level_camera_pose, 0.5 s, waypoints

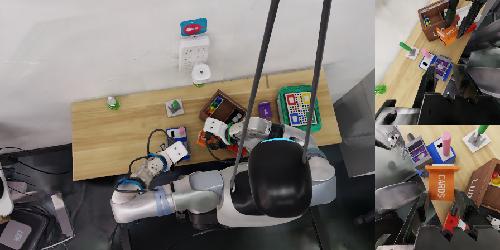R 80 1127 259, -57 82 1, 29 18 94, 42. L -26 1086 214, 52 70 49, 56 15 -82, 30. Camera 1220, 0 96 27, 100 0 0
R520782315443582501529518594042 L493771303552570549556515418030

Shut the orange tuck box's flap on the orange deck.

R520781317439579510551530580000 L509771311549546574579511440030
